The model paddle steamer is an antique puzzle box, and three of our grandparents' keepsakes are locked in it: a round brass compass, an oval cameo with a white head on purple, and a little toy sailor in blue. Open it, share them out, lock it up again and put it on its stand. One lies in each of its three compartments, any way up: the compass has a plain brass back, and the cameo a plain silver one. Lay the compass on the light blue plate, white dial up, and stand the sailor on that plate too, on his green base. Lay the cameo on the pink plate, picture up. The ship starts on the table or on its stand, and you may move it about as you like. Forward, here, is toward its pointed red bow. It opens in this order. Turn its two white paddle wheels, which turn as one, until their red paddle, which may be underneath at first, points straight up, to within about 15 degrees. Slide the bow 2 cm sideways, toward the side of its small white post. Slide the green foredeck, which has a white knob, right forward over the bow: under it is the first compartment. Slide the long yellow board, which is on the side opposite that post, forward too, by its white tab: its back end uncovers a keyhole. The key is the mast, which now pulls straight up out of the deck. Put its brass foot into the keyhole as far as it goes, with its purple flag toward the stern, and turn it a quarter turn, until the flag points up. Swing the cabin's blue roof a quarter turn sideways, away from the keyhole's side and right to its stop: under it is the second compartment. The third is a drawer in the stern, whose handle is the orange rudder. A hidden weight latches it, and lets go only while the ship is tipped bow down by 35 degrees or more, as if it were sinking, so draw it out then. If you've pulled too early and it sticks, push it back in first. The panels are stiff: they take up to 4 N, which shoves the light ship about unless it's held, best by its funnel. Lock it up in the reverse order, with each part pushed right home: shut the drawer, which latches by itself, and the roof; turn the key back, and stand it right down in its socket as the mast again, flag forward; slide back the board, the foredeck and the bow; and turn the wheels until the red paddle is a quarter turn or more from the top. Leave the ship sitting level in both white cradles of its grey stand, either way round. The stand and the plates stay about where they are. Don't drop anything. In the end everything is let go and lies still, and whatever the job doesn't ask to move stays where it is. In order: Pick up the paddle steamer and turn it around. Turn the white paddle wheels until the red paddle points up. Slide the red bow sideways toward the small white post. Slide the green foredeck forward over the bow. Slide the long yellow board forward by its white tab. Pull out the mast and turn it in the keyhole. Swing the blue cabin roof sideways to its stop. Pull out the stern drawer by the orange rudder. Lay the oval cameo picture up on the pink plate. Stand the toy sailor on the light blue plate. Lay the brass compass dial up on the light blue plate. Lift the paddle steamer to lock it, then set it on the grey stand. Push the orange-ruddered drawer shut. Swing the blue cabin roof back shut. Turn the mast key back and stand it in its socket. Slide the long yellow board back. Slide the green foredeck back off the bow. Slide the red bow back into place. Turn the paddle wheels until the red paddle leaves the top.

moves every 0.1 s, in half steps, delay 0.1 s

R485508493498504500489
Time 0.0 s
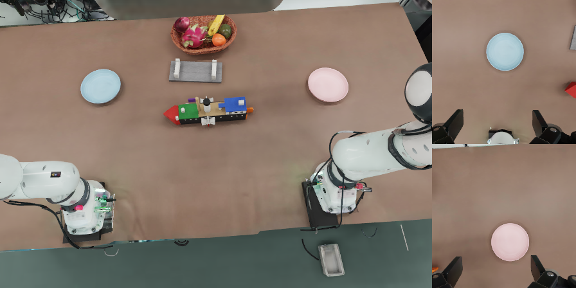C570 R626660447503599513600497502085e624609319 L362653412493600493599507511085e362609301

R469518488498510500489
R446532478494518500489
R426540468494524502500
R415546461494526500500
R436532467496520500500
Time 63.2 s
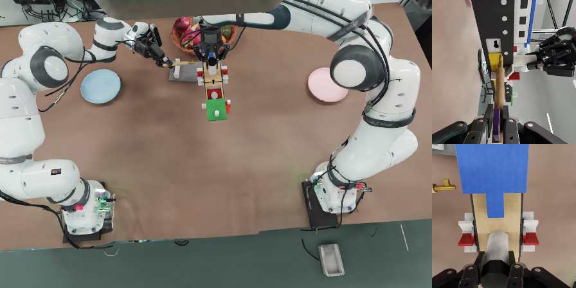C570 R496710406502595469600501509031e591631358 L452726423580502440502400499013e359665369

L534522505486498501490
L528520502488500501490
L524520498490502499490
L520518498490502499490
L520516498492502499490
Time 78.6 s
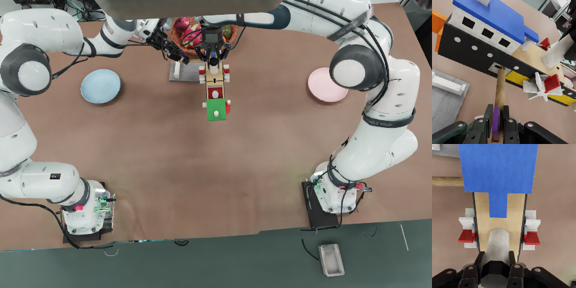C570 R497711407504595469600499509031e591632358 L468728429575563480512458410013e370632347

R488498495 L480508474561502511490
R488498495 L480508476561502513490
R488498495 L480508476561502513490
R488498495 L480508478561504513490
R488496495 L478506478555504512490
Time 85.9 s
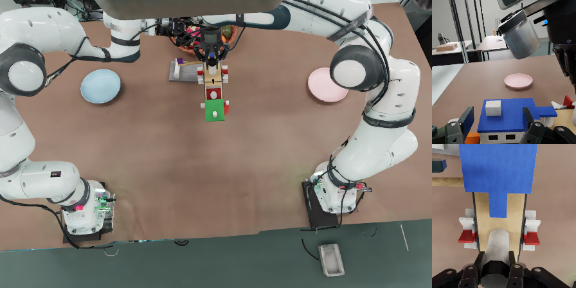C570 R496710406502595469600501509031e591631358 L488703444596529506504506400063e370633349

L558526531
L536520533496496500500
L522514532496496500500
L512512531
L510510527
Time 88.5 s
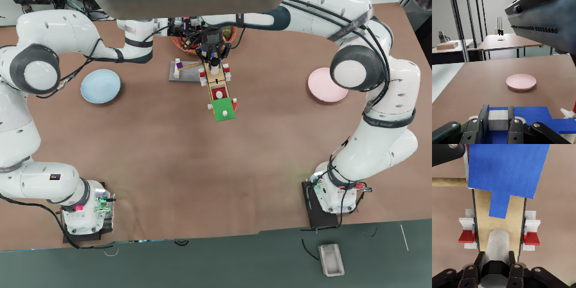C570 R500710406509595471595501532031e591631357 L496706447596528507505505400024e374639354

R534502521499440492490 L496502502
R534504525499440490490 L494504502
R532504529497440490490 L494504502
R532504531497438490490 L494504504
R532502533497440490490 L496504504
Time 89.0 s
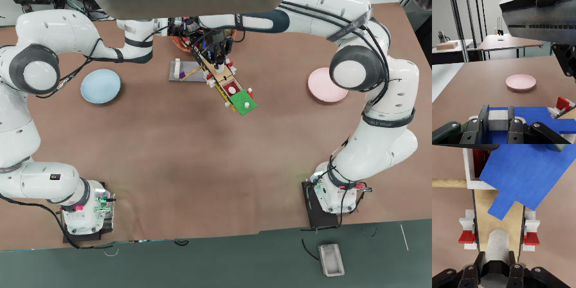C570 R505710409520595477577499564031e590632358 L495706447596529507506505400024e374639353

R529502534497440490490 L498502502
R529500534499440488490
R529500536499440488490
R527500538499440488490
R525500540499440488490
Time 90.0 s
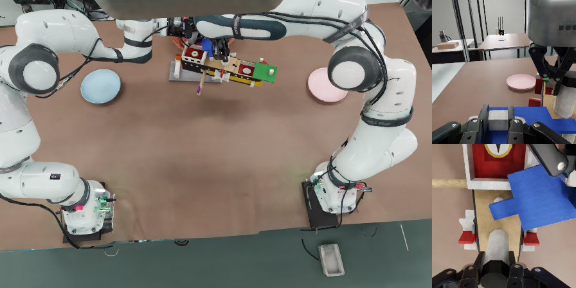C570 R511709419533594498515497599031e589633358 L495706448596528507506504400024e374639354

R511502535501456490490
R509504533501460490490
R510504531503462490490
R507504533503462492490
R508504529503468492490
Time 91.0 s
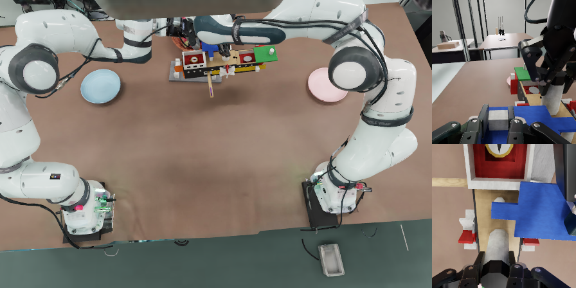C570 R511709425535593509483496598031e589632357 L494707448596529507506504400025e373639354

R509500519502484496490 L506496496
R507500519502484496490 L506496496
R507500519502486494490 L506498496
R505500516502488496490 L506496496
R503500514502492496490 L506498496
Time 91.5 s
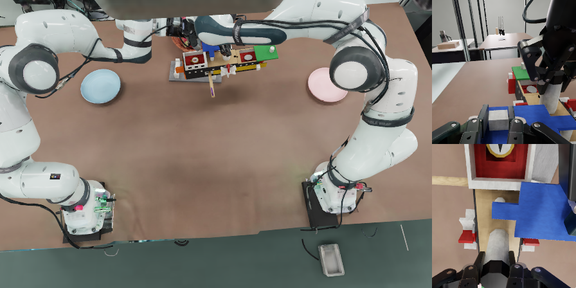C570 R512709426536593512478496597031e589632357 L494707448596529508506505400025e373639354

R501502510 L508496497
R499502508 L508496495
R498502506 L508496495
R498502504 L508498495
R498502504 L508496495
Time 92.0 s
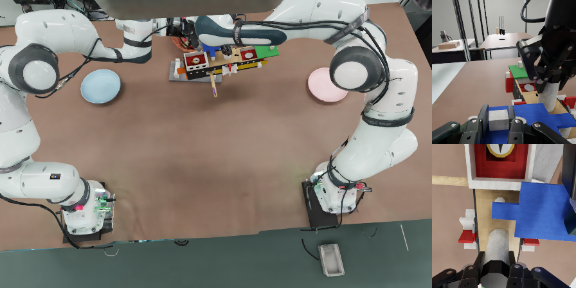C570 R513709427536592513475496597031e589632357 L494707448595529508507505400026e374639354

R496502504 L508496495
R498502500500508502490 L508496495500502500517
R498502498500514502490 L508496495500502500517
R498504494500518502490 L508496495500502500517
R499504490500524502490 L506498496500502500513
R497504488500524502490 L495502508
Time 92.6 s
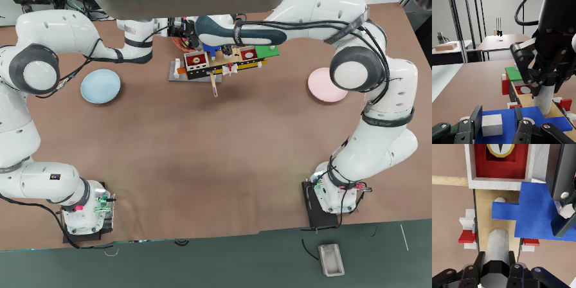C570 R513709427537592513475496597031e589632357 L496706447596528506505505400043e374639353

R495504490500524504490 L491502509
R497504490500522502490 L471494508
R497504490500522502490 L453486506
R497504490500520502490 L426476502
R495504490498520502490 L400470500
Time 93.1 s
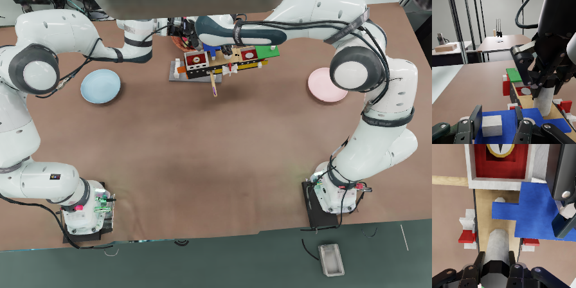C570 R513709427537592513478495597031e589632357 L494704447596527506504506400043e373638353

R493502487498516502490 L404480494
R491502485496512502490 L395492488498496506500
R489502487496508502490 L393504484498496506500
R489500491 L399510482498496506500
R490500497 L391512481498496506500
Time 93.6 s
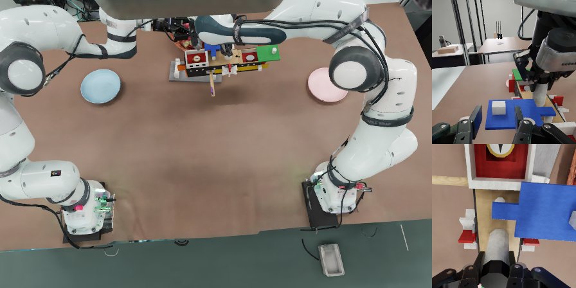C570 R513709426537592510485496599031e589632357 L479700447596527505504505400043e366632348

R494500500 L387510483
L381510483
L407508487
L407508485
L405510482
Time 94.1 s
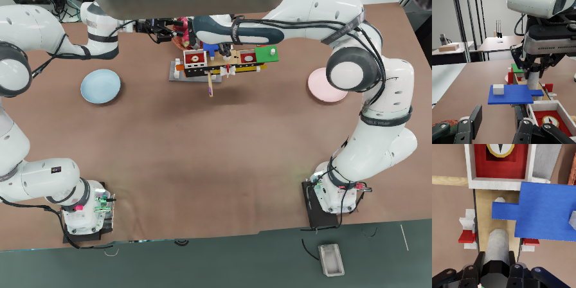C570 R512709426537593509486496599031e588633358 L464700446596527505504505400043e361628344

L393512480
L411512483
L420528468500496502500
L430542452500494502500
L438550445
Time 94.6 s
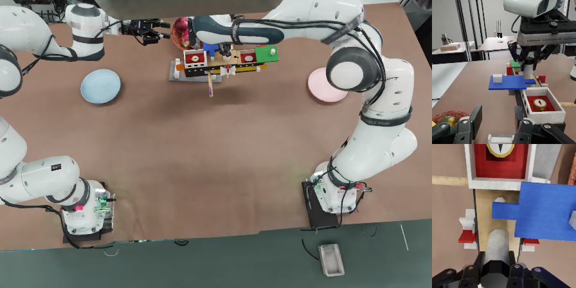C570 R512709426537593509486496599031e588633358 L451703443596527505504505400043e358625340

L453558438500492500500
L465562433500490498500
L478566428500490496500
L480550444500490498500
L482546448500490500500
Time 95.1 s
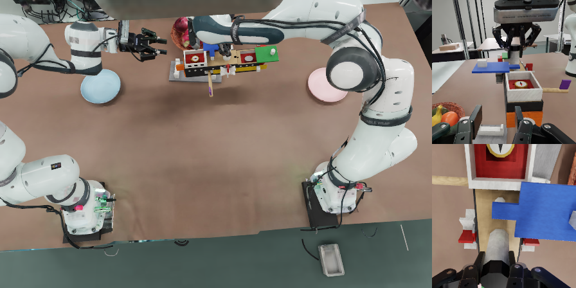C570 R512709426537593509486496599031e588633358 L448714431597525507505505400043e357623338

L481540456500490500500
L481538458500490500500
L481536460500490500500
L481532466500490500500
L480524474500492502500
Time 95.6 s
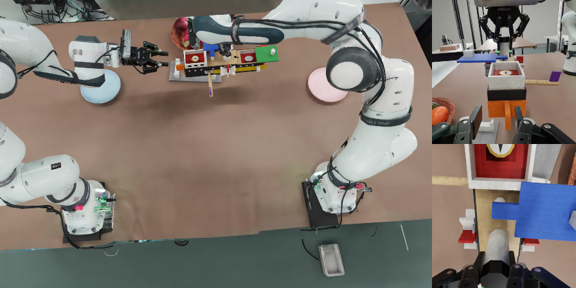C570 R512709426537593509486496599031e588633358 L449721424597523508507505400043e357623337

L481520480500492502500
L481516484500492502500
L481514484500490502500
L481516484500492502500
L481516484500492502500
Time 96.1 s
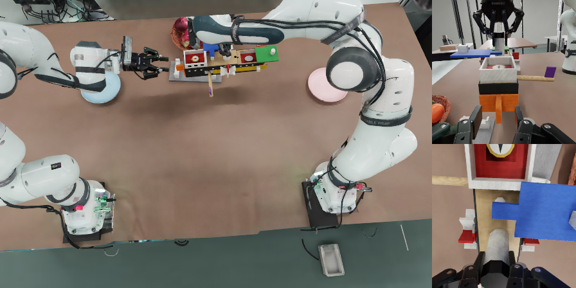C570 R512709426537593509485496599031e588633358 L449724421597522509508505400043e357623337

L483514487500492502500
L483510491500492502500
L482506495500492502500
L482504497500492502500
L482502499500492502500
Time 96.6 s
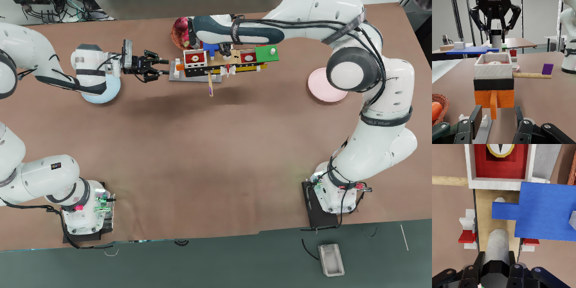C570 R512709426537593509485496599031e588633358 L449725419597522509508505400043e357623337

L482504499500492502500
L482504499500492502500
L484504497500494502500
L488502497
L494500498
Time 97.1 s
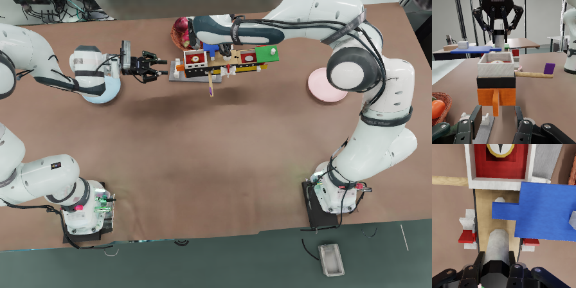C570 R512709426537592509485496599031e588633358 L447726419597522512511505401043e356622336

hold
hold
L504502502
L502502502
L502502504
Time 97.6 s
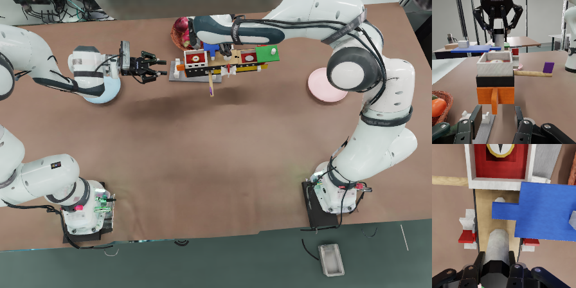C570 R513709426537592509485496599031e588633358 L447725419597523512511506401043e357622335

hold
hold
hold
hold
hold
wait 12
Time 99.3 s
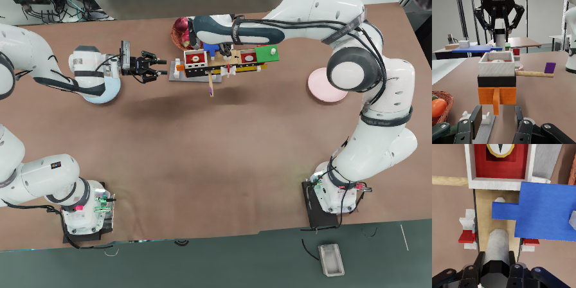C570 R512709426537592509485496599031e588633358 L447726419597523512511505401043e356622337

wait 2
L504506506
L507512515502502498500
L525516516
L539518515
L561522513
L577522512
L573518514
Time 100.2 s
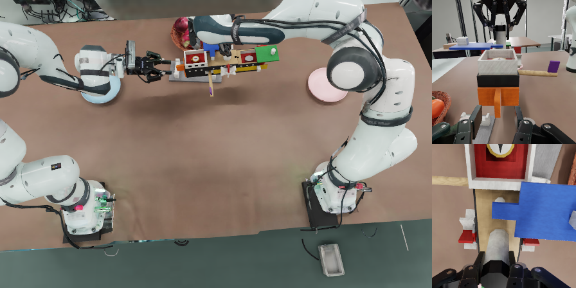C570 R512709426537592509485496599031e588633358 L454729421597523511510505401043e358625341

L561512513
L537506511
L517500509
L505496508
L502494506
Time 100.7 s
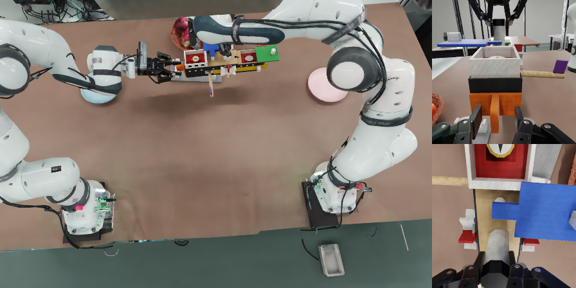C570 R512709426537592509485496599031e588633358 L461731422597523510509504401043e360628344

L502494504504498496460
L502494502502498498460
L500496502502498498460
L498498500500500498473
L498500500500500498488
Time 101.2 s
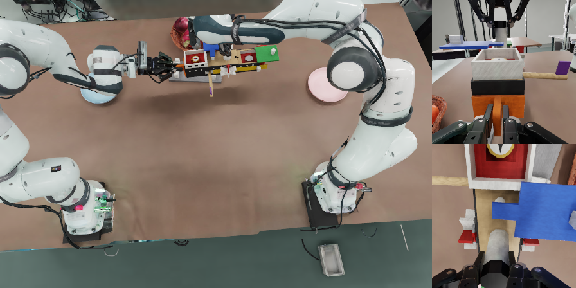C570 R512709426537593509485496599031e588633358 L462731423597522512511506401009e360628345

L498500498500500500491
L498500498500500500491
L498500498500500500491
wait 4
R502500500500500504490 L496494498500500502491
R500500500500500506490 L494488498500500506491
R500500500499500516490 L488472497499500514491
R502496498498500522490 L484454495496500524491
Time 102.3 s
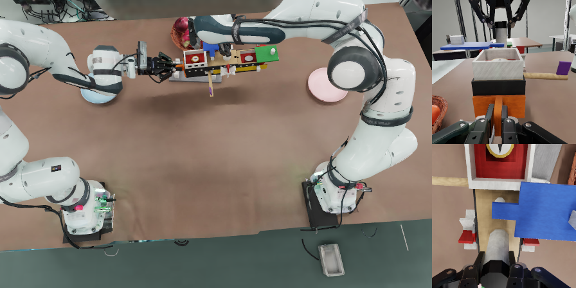C570 R512710426534593509485496599031e590632357 L461731423597522512511506401009e360627343

R502494496497500532490 L479430492495502536491
R503490492497498536490 L477410486493502544491
R501490490497498540490 L477398482492502550491
R501490488497496542490 L480394478492500552491
R501494488497496542490 L486396477492500552491
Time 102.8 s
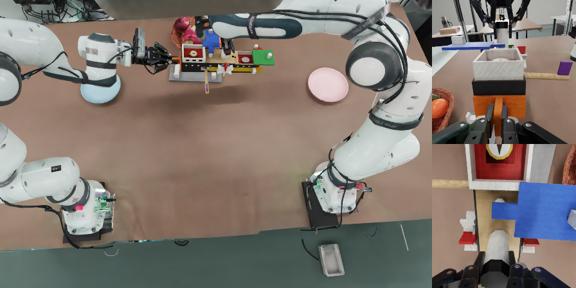C570 R511709427511599505489496599031e599625353 L457718425590542511509506401009e363619331

R499494488499496542490 L490398477494500552491
R499494490499496540490 L495400482494500550491
R496492496501496540490 L499398486496500548491
R496490500501496540490 L505396492496498548491
R496488502501498542490 L508394497496498546491
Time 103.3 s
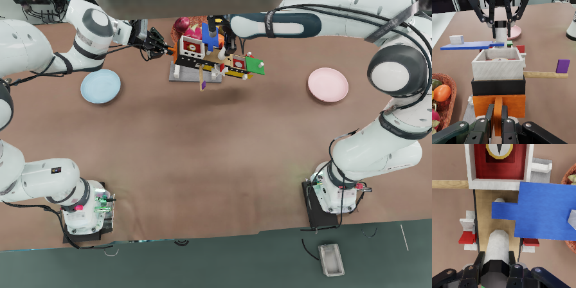C570 R510709425484599502489496599031e608618345 L455702423573568508506505400009e368613316

R496486502501498538490 L512402497497498542491
R496484502501498534490 L512408497495500536491
R496484502502500524490 L510426499496500528491
R496486504503498518490 L508440499496500520491
R496488506503498510490 L506458500499498512491
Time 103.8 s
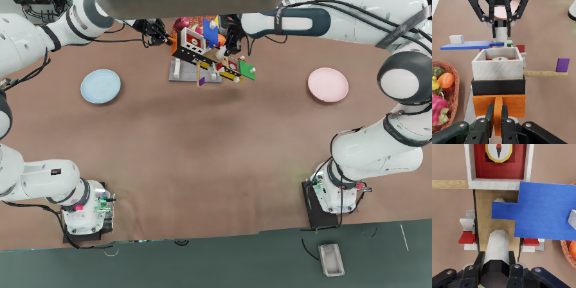C570 R509708425464593500490496599031e611615340 L456690423557582507505504400009e370611312

R498490506504498506490 L506468500499498508491
R497490508504498504490 L504474500500498506491
R495490508504498504490 L504474500500498506491
R497488508504498504490 L498470500498498506491
R498488506 L492464499498498506491
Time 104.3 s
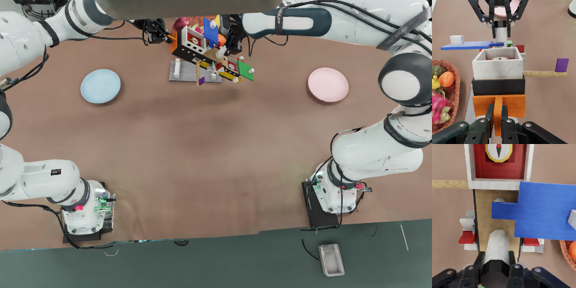C570 R509708425462593501490495599031e611614338 L457689423556583507505505400009e370611311

R498490504 L476454496
R498494502 L458446493
L444438492
L437436489
L443444489
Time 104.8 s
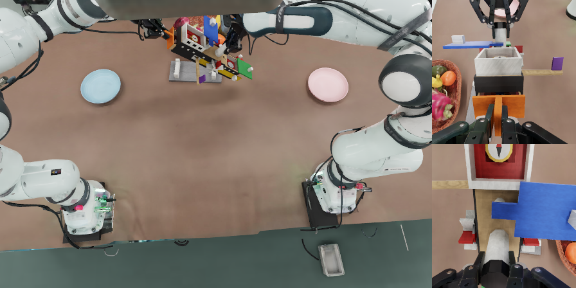C570 R509706426461592502491494599031e611614338 L453682423555583506505503400010e370611310

L449450490
L457458491
L461464491
L465466491
L466468493
